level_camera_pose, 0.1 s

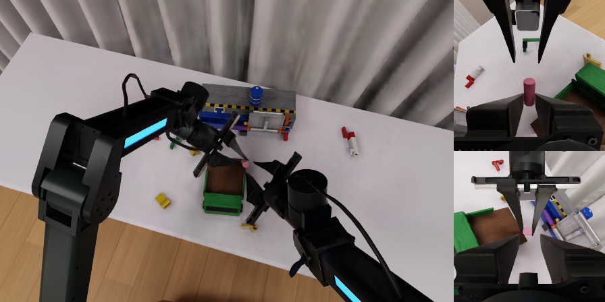R 58 618 217, -45 55 70, 56 -44 70, 26. L 39 660 254, 80 53 -30, -56 44 -71, 13. Camera 763, 0 92 39, 100 0 0
R514654304455555570556456570026 L510665313580553470444544429013

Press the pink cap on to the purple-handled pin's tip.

R515656304455556570557457571027 L510664313579553470444544429000
